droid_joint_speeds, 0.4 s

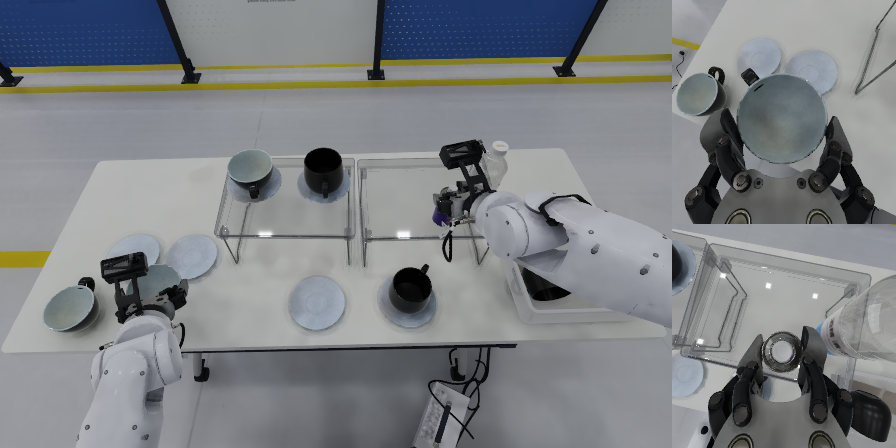R joints -5 -42 -4 -90 -1 30 24, 619 -197 211, 76 19 -62, 24 -97 0, 46. L joints 93 -74 -94 -112 84 21 -50, 458 411 127, 75 37 -55, 36 -92 -13, 110. Camera 157 31 780, 57 1 -82, -1 -100 -2

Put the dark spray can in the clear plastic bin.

[0.06, 0.04, 0.08, -0.08, -0.04, 0.03, 0.15, 1.00, 0.02, -0.02, 0.17, -0.07, -0.01, -0.10, -0.02, 0.42]
